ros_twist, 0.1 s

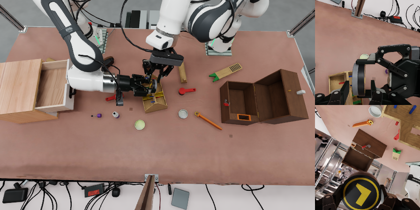R 532 5 330, -8 94 -32, -88 -22 -42, 69. L 514 10 359, 44 -24 -87, 8 -95 31, 42. Camera 836 32 936, -32 -1 -95, -2 100 0

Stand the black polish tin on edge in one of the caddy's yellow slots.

right_twist: {linear: {x: 0.007, y: 0.000, z: 0.003}, angular: {x: 0.00, y: 0.00, z: 0.00}}
right_gripper: {position: 0.029}
left_twist: {linear: {x: 0.012, y: -0.005, z: -0.026}, angular: {x: 0.00, y: 0.00, z: 0.00}}
left_gripper: {position: 0.041}
